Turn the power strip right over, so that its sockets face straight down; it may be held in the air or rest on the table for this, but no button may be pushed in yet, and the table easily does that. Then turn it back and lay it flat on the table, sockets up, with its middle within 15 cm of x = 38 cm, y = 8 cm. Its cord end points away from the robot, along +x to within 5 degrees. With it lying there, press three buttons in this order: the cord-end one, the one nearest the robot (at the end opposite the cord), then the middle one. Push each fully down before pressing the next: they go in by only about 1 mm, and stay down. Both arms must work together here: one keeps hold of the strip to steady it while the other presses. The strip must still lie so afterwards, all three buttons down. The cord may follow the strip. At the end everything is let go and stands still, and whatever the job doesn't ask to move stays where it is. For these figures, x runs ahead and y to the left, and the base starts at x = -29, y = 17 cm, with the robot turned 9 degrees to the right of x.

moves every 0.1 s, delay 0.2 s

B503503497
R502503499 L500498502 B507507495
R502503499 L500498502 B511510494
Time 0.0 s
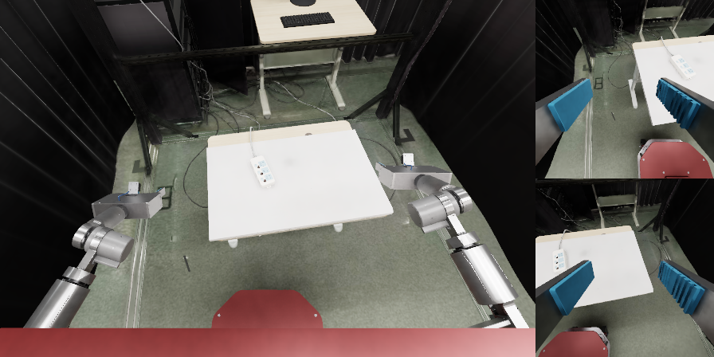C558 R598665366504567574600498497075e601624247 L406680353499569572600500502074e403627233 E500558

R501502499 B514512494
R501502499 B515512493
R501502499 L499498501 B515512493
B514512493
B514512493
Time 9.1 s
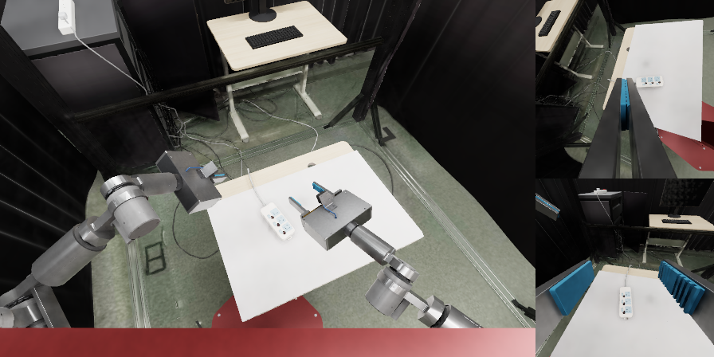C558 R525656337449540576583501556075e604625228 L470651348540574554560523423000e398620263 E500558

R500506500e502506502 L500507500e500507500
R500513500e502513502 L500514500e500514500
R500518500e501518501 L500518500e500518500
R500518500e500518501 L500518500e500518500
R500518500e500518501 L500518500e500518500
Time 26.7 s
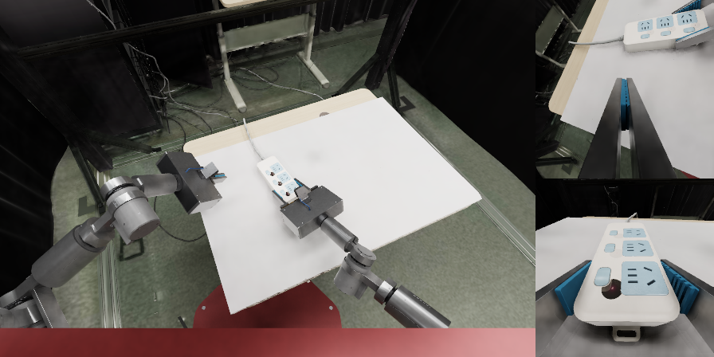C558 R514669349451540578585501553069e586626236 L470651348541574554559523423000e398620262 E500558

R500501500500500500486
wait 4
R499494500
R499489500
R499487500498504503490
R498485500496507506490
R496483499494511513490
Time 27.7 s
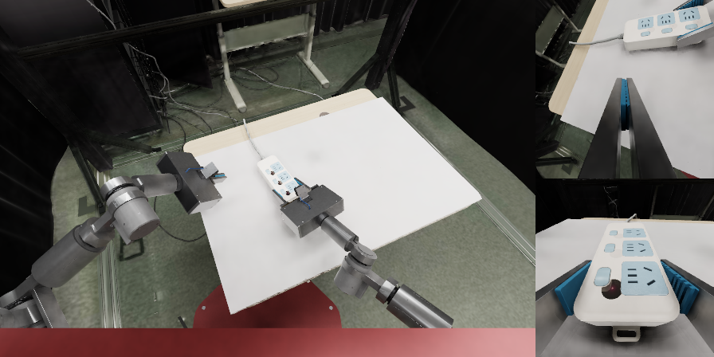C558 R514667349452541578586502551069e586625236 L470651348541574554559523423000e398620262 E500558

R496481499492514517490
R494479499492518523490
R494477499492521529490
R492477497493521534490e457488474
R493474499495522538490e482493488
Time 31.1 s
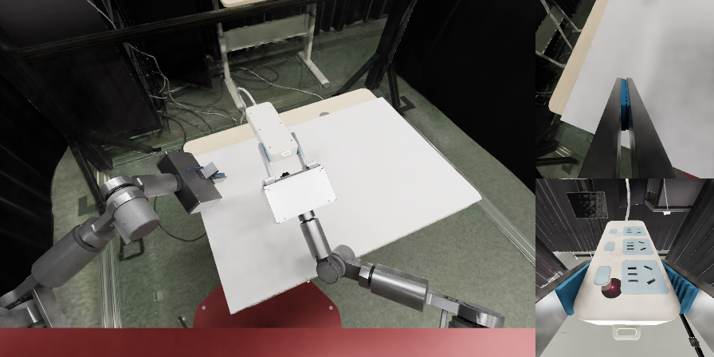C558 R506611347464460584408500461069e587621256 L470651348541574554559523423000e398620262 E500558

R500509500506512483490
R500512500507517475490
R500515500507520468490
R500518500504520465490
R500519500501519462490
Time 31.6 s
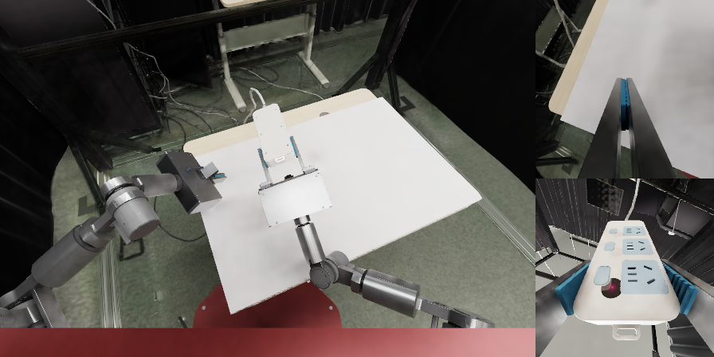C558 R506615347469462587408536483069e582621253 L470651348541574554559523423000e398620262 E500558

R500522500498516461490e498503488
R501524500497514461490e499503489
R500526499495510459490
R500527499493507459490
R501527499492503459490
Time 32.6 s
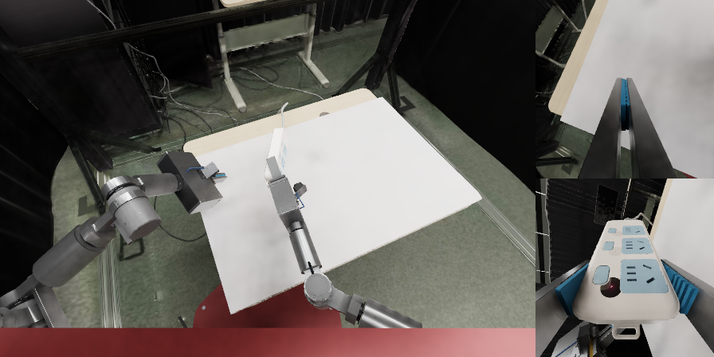C558 R506640346476514596536593495069e578624238 L471651348541574554559523423000e399620263 E500558

R500527498497484461490 L525497511
R499525498499482462490 L527498512
R500524498503481466490e519500522 L527500512
R500523498505481469490e523499525 L525501511
R501522499506483474490 L522503510
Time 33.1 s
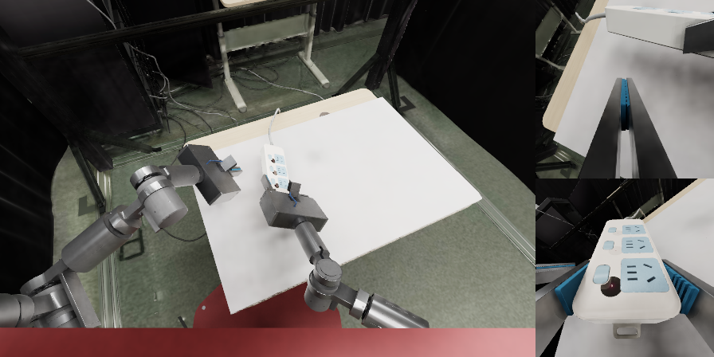C558 R506655345471539587589544510069e580624239 L482651353540574553559523423000e408618268 E500558

R500520499506486479490 L521505509
R501518499505490485490 L518508508
R500516500503493490490 L517509507
R500514500502496495490 L513510506
R500513500 L511510505e503495508
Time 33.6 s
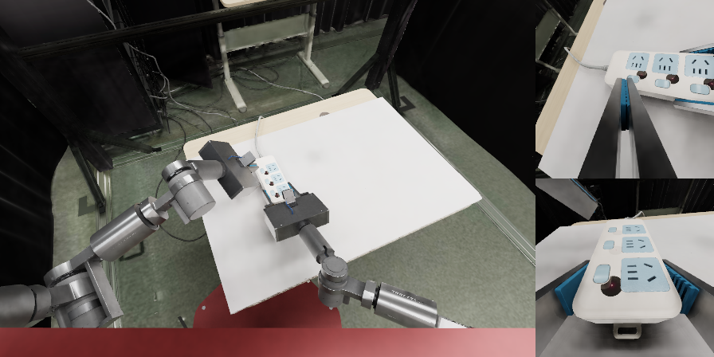C558 R508665345466544583593504536069e588624247 L493654358540574553559523423000e417616272 E500558

R500510500 L507507503e499496507
R500506500 L504504502
R499503499 L501503501
R499502499
hold
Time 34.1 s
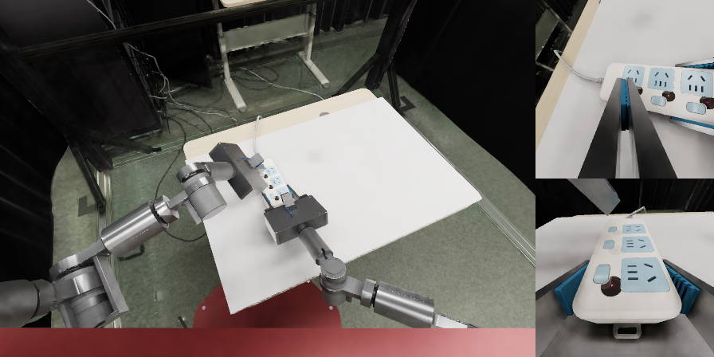C558 R507669345465543583592502538069e588623248 L497658359541574553559523423000e420614274 E500558

hold
hold
L500501504499499500500
L499503509499498500500
L499505506
L500507502
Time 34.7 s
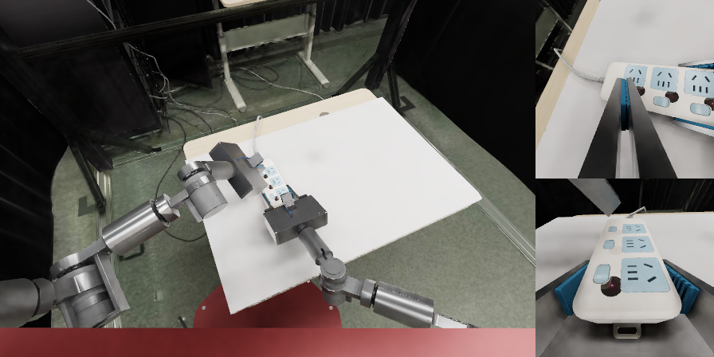C558 R507670345465543583592502538069e588623248 L497658361540575553560523423000e420614275 E500558

L500509500
L500510500
L499510498e494501500
L497510497e493502499
L497509496
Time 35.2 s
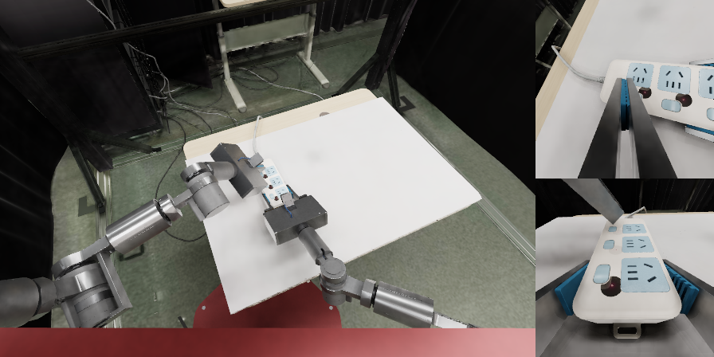C558 R507670345465543583592501538069e588623248 L497661362540574554561523424000e420614275 E500558

L497507496
L498505497
L499503499
L499503499
L498503499
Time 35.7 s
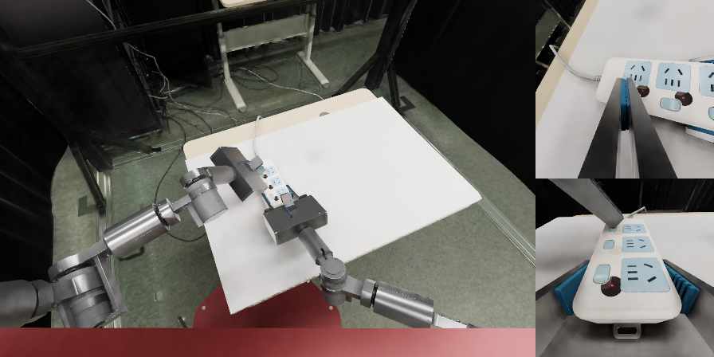C558 R507670345465543583592502538069e588623248 L497663362541573555561523424000e419614274 E500558

L498503499
L499503498
L499503499
L498503499
L501495502
L503487505
L505486498500503500500
L507488489500506500500
L511493477500512500500
L514495470500517500500
L515500467500518500500
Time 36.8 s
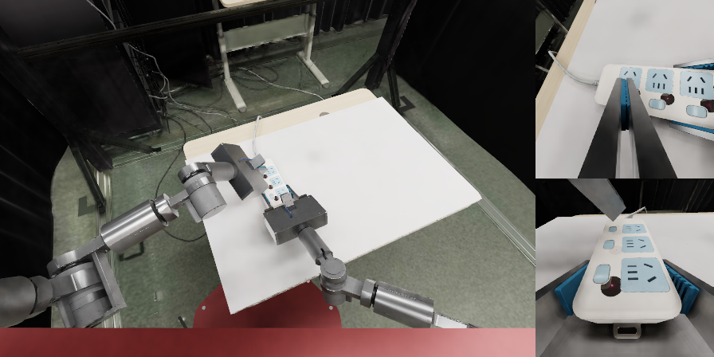C558 R507670345465543583592501539069e588623248 L499659358544574551555522420000e418613276 E500558

L516503467500518500500e494505494
L512506475500513500500e501507491
L508508482499508500500
L504509491499504500500
L501508498
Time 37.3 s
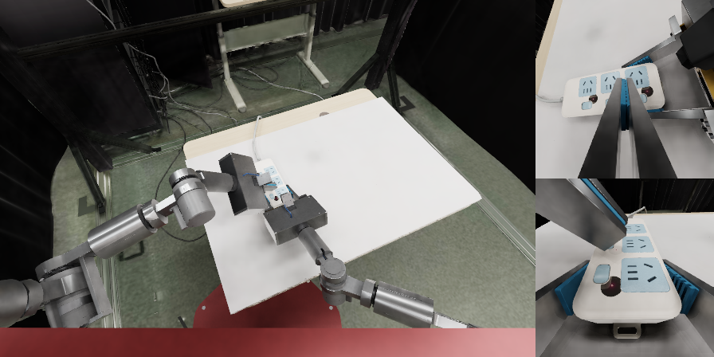C558 R507670345465543583592501539069e588623248 L506659343556574537530523408000e413615274 E500558

L498509499e505507490
L497509498e505508487
L496508497
L496507497
L498505498
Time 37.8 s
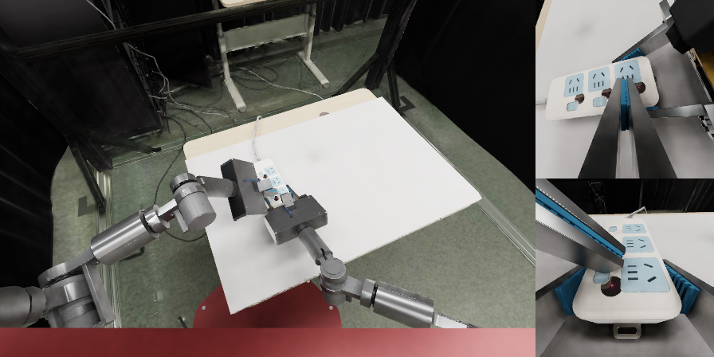C558 R507670345465543583592501538069e588623248 L506663342557574536528523407000e414617272 E500558

L499503499
L499503499
L499503499
L498503499
L498503499
L499503499
L499503499
L502494501
L505486503
L501486507500497500500
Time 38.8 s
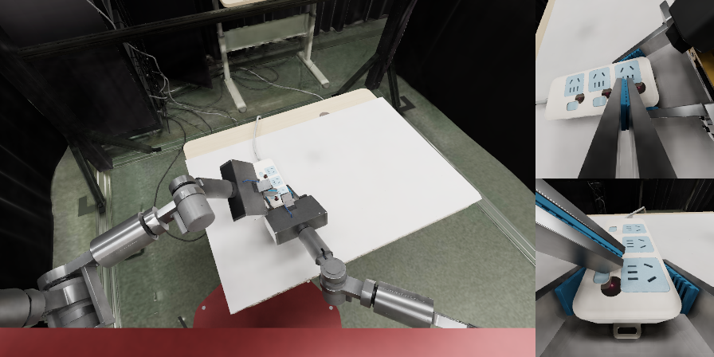C558 R507670345465543583592501538069e588623248 L506663342558573536529523407000e414617271 E500558

L496489511500494499500
L492495517500491500500
L489499522500489501500
L491503518501491501500
L493505514501493500500
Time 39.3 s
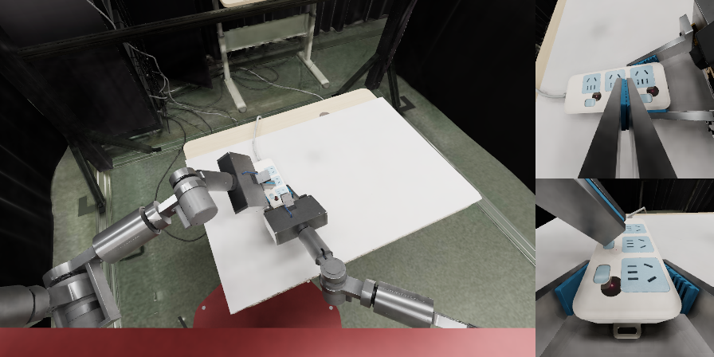C558 R507670345465543583592501538069e588623248 L504659347553574541538522410000e417616272 E500558

L497507507500496500500
L499508502
L499508499e494500501
L498509497e492501500
L496509497
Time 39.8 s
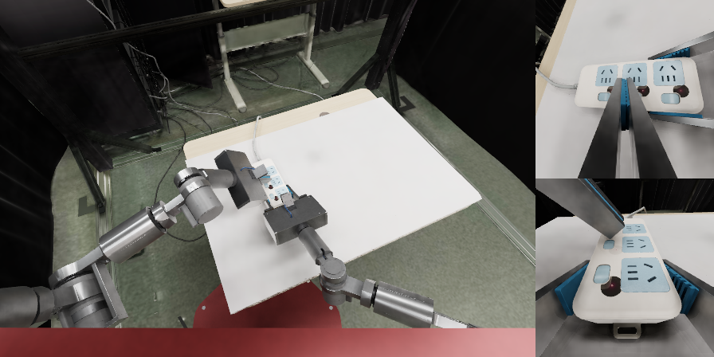C558 R507670345465543583592501538069e588623248 L502661352549574546546523414000e419616271 E500558

L496508497
L498504498
L498503498
L498503499
L499503499
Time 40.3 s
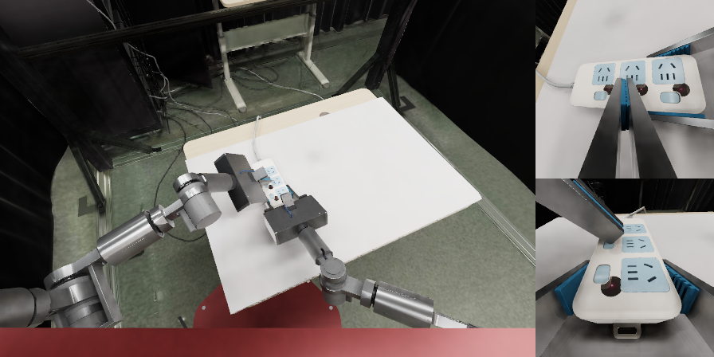C558 R507670345465543583592501538069e588623248 L502663352550573547546523414000e417617271 E500558

L498503499
L498503499
L499503499
L499503499
L501494501
L504485504
R500500500500500500514 L501486502
R500500500500500500506 L498490499
L491488496
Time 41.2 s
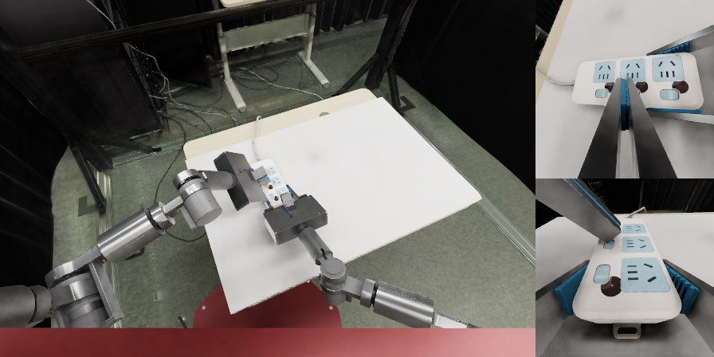C558 R507670345465543583592501539070e588623248 L501661352549574546545523414000e417616272 E500558

L486483493
R502499500 L481483491
R503497500 L478484490
R502491499 L474486488
R503487498 L471487487
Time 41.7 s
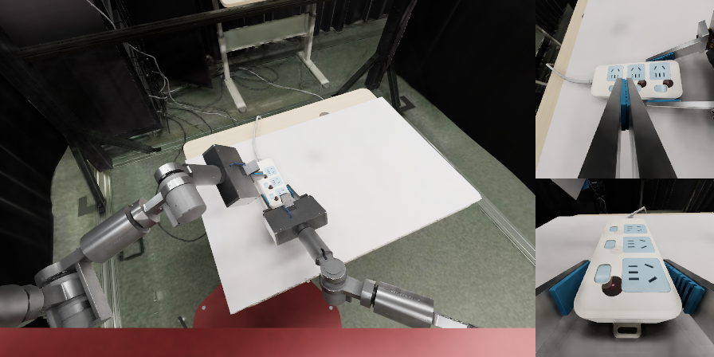C558 R507669345464543583592501539075e588623248 L496652349549574546545523414000e412616272 E500558

R503478497 L468490486
R503471496 L467491486e476505486
R507467495 L475495489e482504488
R511466494 L483498493
R514473494 L492500496
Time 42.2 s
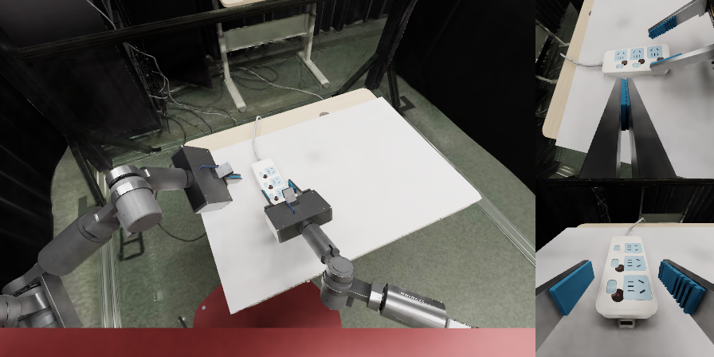C558 R508658343464543583592500540075e591624247 L480645343549574546546523414000e400618268 E500558

R515479493 L497500499
R512487495
R507494498
R504498500
R501500500
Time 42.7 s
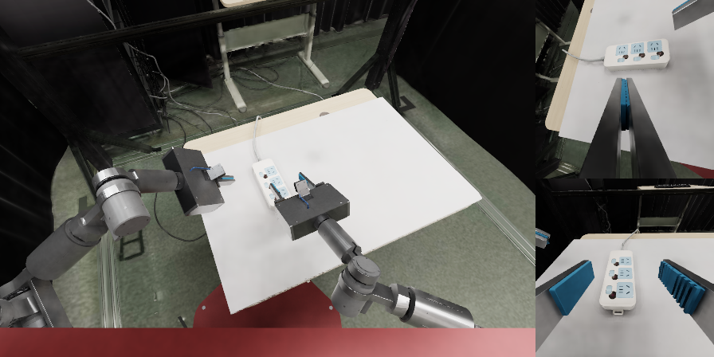C558 R514646340464543583592501540075e597624245 L477645341549574546546523414000e397618266 E500558

hold
hold
hold
hold
hold
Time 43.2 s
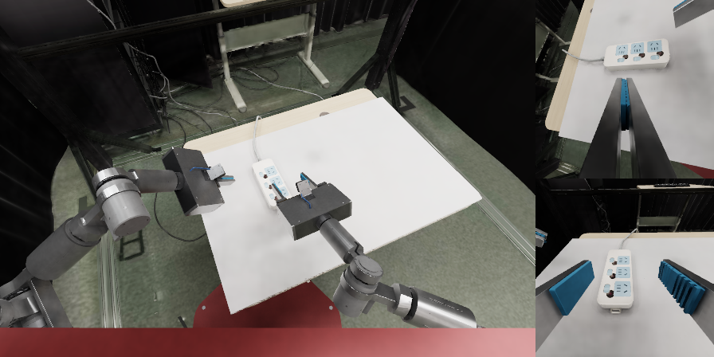C558 R515646340464543583592501539075e597624245 L477645341549574546546523414000e397618266 E500558

hold
hold
hold
hold
hold
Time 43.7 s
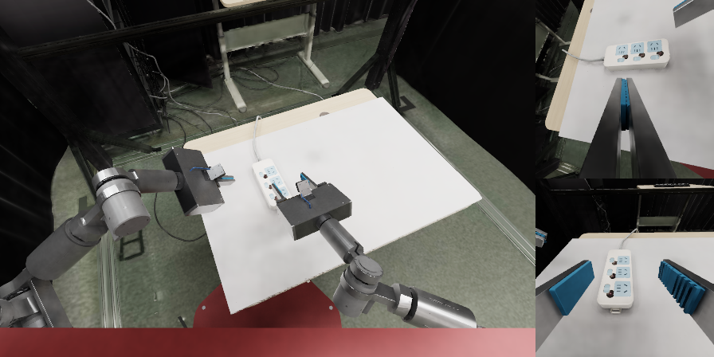C558 R515646340464543583592501539075e597624245 L477645341549574546546523414000e397618266 E500558

hold
hold
hold
hold
hold
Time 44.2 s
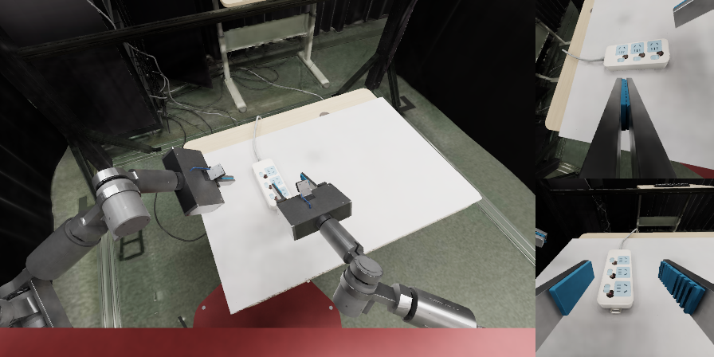C558 R515646340464543583592501539075e597624245 L477645341549574546546523414000e397618266 E500558

done
